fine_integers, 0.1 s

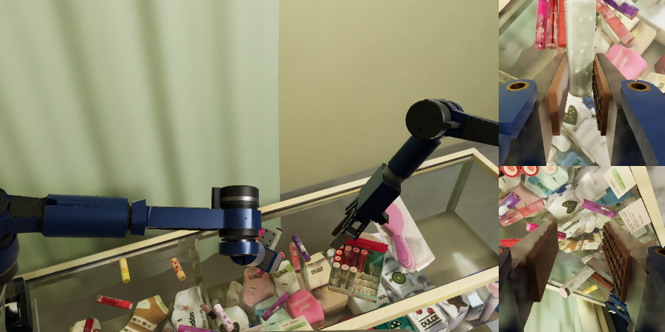R 514 -155 191, -6 48 -87, -94 28 22, 31. L 517 -3 127, 58 -16 -80, -46 -87 -16, 15. Camera -120 30 936, 76 0 -65, -1 -100 -2
51376,-15457,19083,-16361,23114,6543,3097,51661,-285,12721,-28716,7860,-9936,1478

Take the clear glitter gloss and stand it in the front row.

51524,-14969,20230,-15996,22636,7507,3202,51389,-1251,13970,-27466,9834,-11126,903
